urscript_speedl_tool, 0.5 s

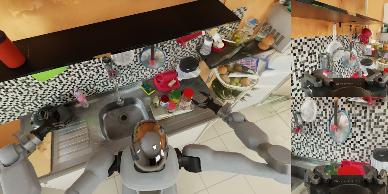R 329 970 629, -64 19 74, 76 0 66, 89. L -415 754 413, 56 8 83, 83 0 -56, 101. Camera 1243, -1 84 54, 100 2 0

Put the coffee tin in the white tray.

speedl(in_tool([-0.001, -0.005, -0.006, 0.00, -0.02, -0.01]), a=5) # right
rq_move(32) # right
speedl(in_tool([0.098, -0.055, -0.044, 0.17, 0.03, -0.01]), a=5) # left
rq_move(1) # left
